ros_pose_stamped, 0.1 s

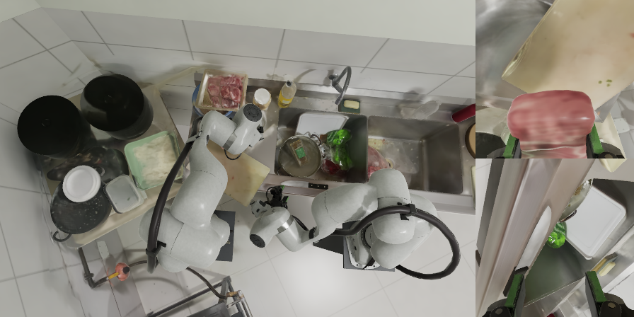R 175 22 98, 63 -38 -67, 77 40 50, 57. L 376 289 222, -2 26 -97, -98 -20 -3, 55. Camera 17 229 1473, 22 1 -98, 6 -100 0
right_pose: {position: {x: 0.1745, y: 0.0217, z: 0.0978}, orientation: {x: 0.547, y: 0.733, z: 0.038, w: 0.402}}
right_gripper: {position: 0.0568}
left_pose: {position: {x: 0.3764, y: 0.2893, z: 0.2216}, orientation: {x: -0.769, y: 0.626, z: 0.090, w: 0.095}}
left_gripper: {position: 0.0553}

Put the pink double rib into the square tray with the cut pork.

right_pose: {position: {x: 0.1614, y: 0.0652, z: 0.0784}, orientation: {x: 0.479, y: 0.730, z: 0.170, w: 0.456}}
right_gripper: {position: 0.0564}
left_pose: {position: {x: 0.4572, y: 0.3164, z: 0.2411}, orientation: {x: -0.739, y: 0.661, z: 0.097, w: 0.082}}
left_gripper: {position: 0.0153}
